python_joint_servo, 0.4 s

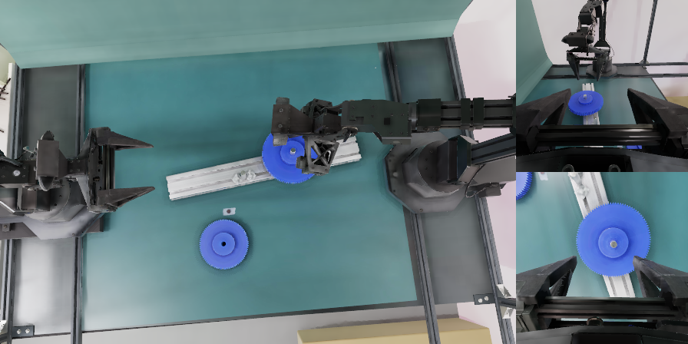R joints -10 -12 32 2 52 -2, 54 -131 160, 4 31 -95, 99 -15 -1, 74. L joints 0 -52 68 0 -15 0, -2 172 306, 1 -100 -2, -100 -1 -1, 73. Camera -172 -28 989, 21 -1 -98, -7 -100 -1
right.servo_j([-0.175, -0.209, 0.566, 0.035, 0.904, -0.042])
right.gripper.move(0.074)
left.servo_j([0.000, -0.909, 1.179, 0.002, -0.259, 0.009])
left.gripper.move(0.073)

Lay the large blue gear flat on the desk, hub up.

right.servo_j([-0.193, 0.007, 0.375, 0.024, 1.128, -0.019])
